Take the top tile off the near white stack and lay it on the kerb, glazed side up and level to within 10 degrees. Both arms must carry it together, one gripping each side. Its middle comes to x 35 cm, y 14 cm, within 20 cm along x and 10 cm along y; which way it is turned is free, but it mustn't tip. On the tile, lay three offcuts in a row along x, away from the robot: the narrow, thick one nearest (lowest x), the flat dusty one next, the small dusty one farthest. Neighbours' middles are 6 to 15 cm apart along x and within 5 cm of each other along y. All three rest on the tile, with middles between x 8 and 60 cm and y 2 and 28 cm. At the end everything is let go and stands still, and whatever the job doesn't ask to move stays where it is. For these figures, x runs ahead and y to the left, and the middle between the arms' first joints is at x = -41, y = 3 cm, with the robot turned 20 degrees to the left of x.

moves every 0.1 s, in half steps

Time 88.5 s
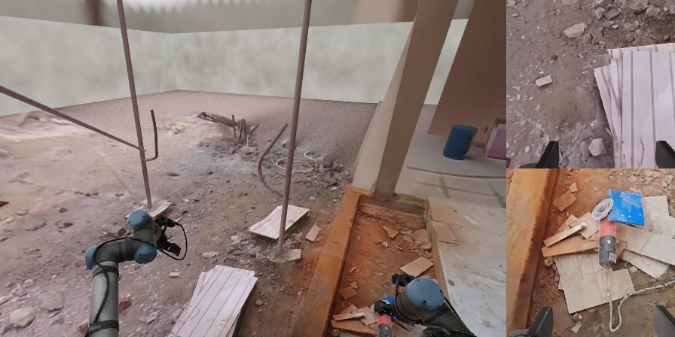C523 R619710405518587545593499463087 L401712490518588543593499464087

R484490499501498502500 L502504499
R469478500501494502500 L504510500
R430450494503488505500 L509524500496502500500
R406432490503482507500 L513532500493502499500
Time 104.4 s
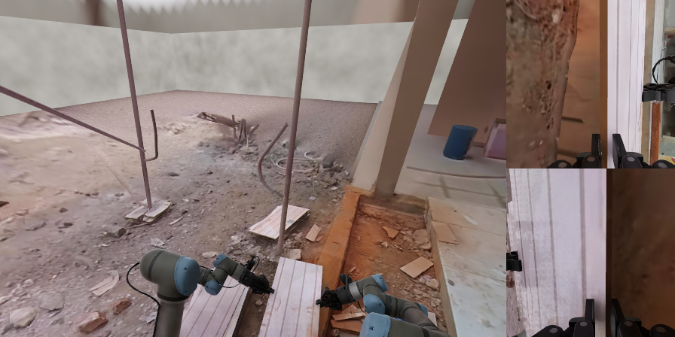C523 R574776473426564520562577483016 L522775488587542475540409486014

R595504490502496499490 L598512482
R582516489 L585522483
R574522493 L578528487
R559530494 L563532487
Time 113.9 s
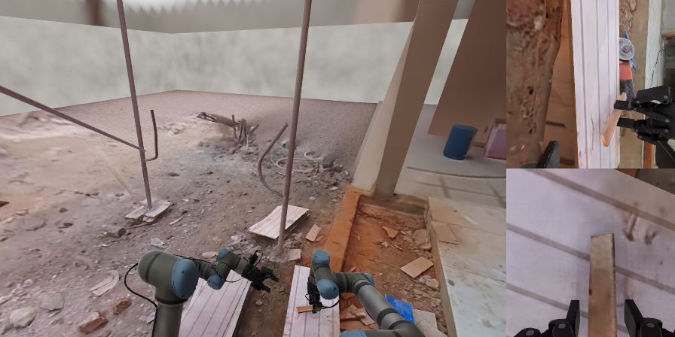C523 R567779469500600500512500401043 L526767489587542476540409487087

hold
hold
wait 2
R500486500
R500472500
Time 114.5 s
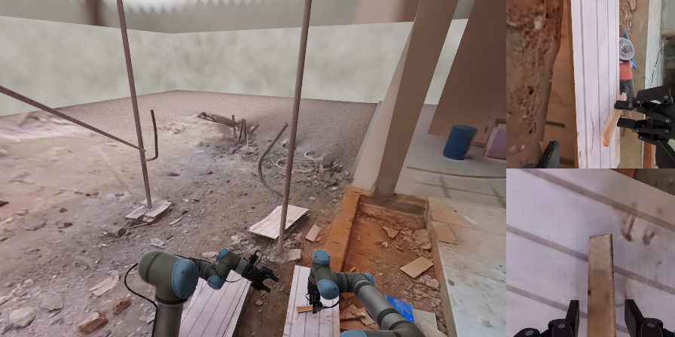C523 R568778468500600500511500401044 L526767489587542476540409487087

R517458512500498500528
R532454525501496502528
R571472550502490504527
R595496567500486504513
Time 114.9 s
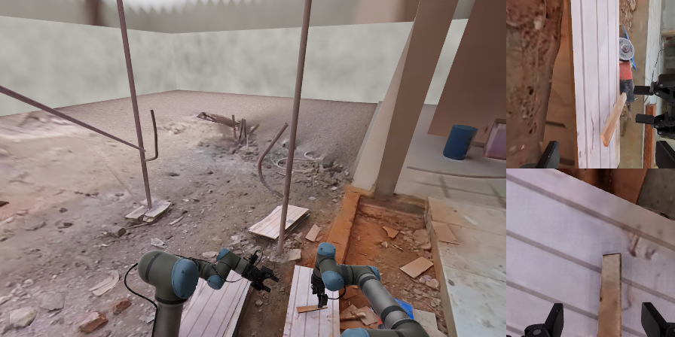C523 R573771472499600500513501401071 L526767489587542476540409487087

R615514582500484504500
R613516583500486504500
R614518580501486506500
R614516580501486506500
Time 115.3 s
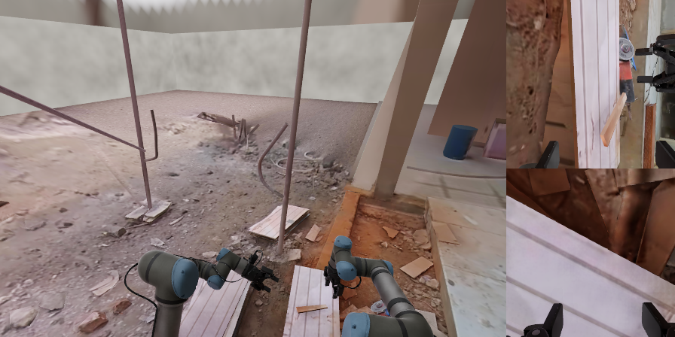C523 R596774488496600501524502403072 L526767489587542476540409487087

R614516580501484506500
R615516582501484506500
R615518582501484506500
R615516582501486506500
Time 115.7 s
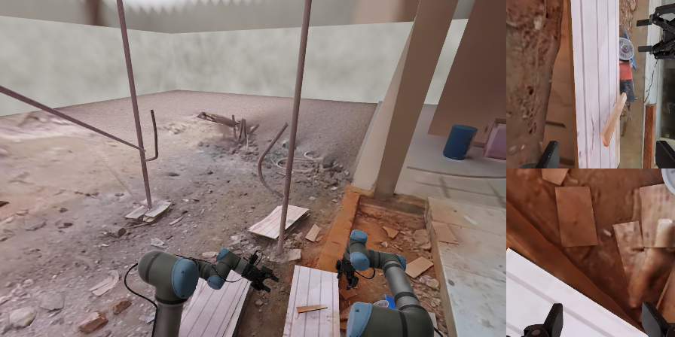C523 R614776501492600501532503405072 L526767489587542476540409487087

R609520578500486504500
R607524575500486504500
R582544558500488504500
R559560545500492504500
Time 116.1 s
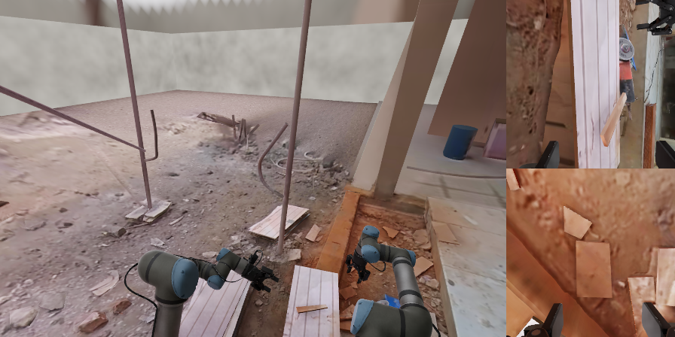C523 R633779514489599500540505409072 L526767489587542476540409487087

R522582523
R506590513
R495578503
R494558501
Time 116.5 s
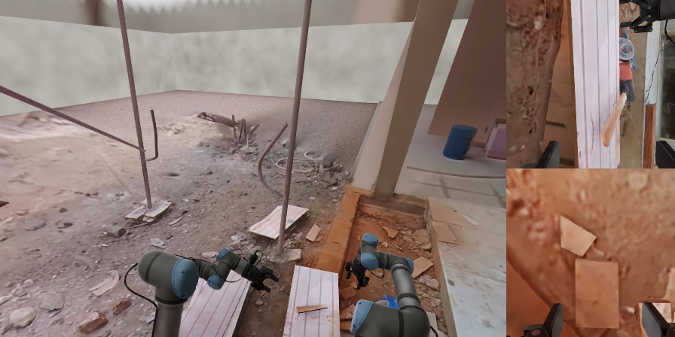C523 R636793517488599500542505409072 L526767489587542476540409487087

R496528500
R497516499
R498506501
R498504501
R498504501
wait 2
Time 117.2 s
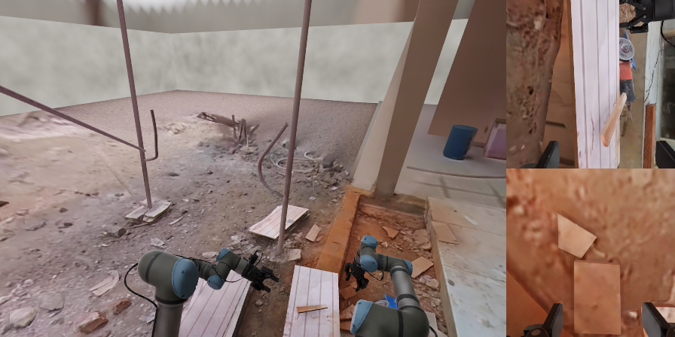C523 R635797517488599500542505409072 L526767489587542476540409487087

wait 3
R498514501
R498528501
R495548503
R495558503
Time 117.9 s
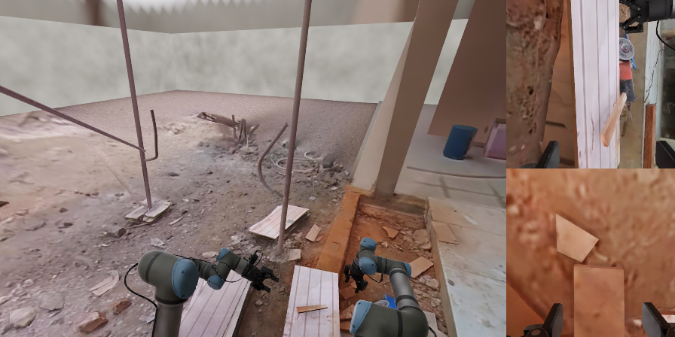C523 R635802518488599500542505409072 L526767489587542476540409487087

R494554501
R496546500
R496530500
R497522499
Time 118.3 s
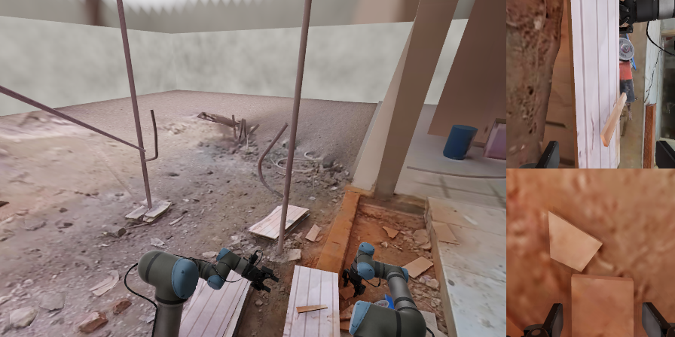C523 R634809518488599500542505409072 L526767489587542476540409487087

R499510498500502500490
R502506499500502500490
R500500500500502500460
R499498498500500500460
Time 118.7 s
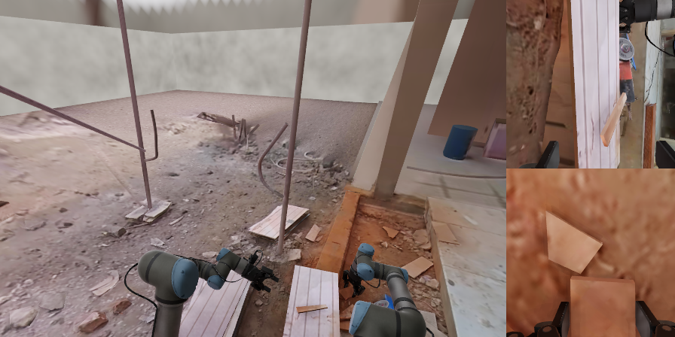C523 R634810518488599500541505409054 L526767489587542476540409487087

R499500498500500500460
R499500498500500500460
R499500498500500500460
R499500498500500500460
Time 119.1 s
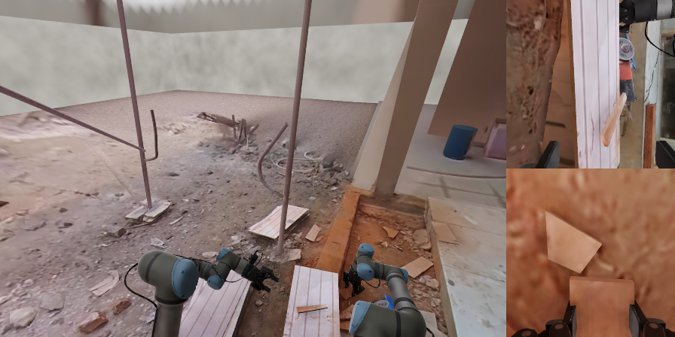C523 R634810518488599500541505409047 L526767489587542476540409487087

R502486499
R502474499
R505444496
R506418495
R506388495
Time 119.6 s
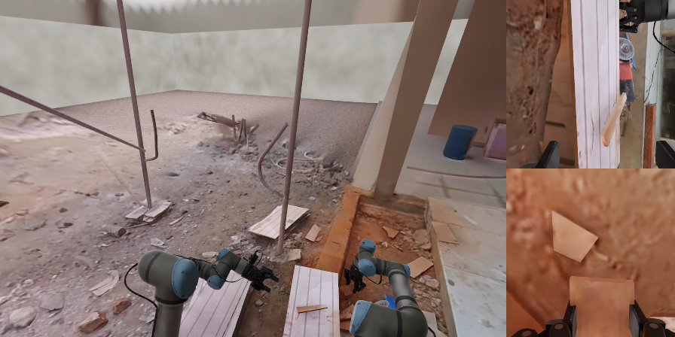C523 R634801517488599500541505409047 L526767489587542476540409487087

R505376497
R495374494
R484382490
R447418473
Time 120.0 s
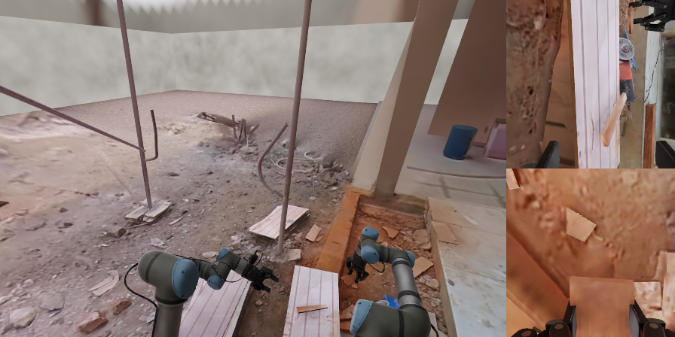C523 R633783516488599500541505409047 L526767489587542476540409487087

R417448462
R385480447
R380488445
R373496439
